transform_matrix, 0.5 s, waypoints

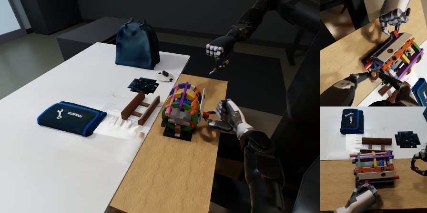R 340 -105 211, 9 52 -85, 42 76 50, 15, tips 9 94 175, 10 131 186, -6 89 119, -24 94 123, -44 99 121. L 346 62 99, 99 -5 -16, -5 -100 4, 12, tips -13 106 175, -12 144 177, 3 103 116, 23 104 115, 41 111 118. Camera 312 608 570, 28 -72 -63, -93 -36 0
right matrix: -0.903 0.420 0.089 0.340 0.402 0.756 0.517 -0.105 0.150 0.503 -0.852 0.211; gripper: 0.015; thumb: 0.009 0.094 0.175; index: 0.010 0.131 0.186; middle: -0.006 0.089 0.119; ring: -0.024 0.094 0.123; little: -0.044 0.099 0.121
left matrix: 0.166 -0.046 0.985 0.346 0.030 -0.998 -0.052 0.062 0.986 0.038 -0.164 0.099; gripper: 0.012; thumb: -0.013 0.106 0.175; index: -0.012 0.144 0.177; middle: 0.003 0.103 0.116; ring: 0.023 0.104 0.115; little: 0.041 0.111 0.118

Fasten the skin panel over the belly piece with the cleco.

right matrix: -0.903 0.420 0.090 0.340 0.403 0.756 0.516 -0.105 0.149 0.502 -0.852 0.211; gripper: 0.000
left matrix: 0.276 -0.041 0.960 0.351 0.042 -0.998 -0.054 0.063 0.960 0.055 -0.274 0.107; gripper: 0.000; thumb: -0.013 0.105 0.175
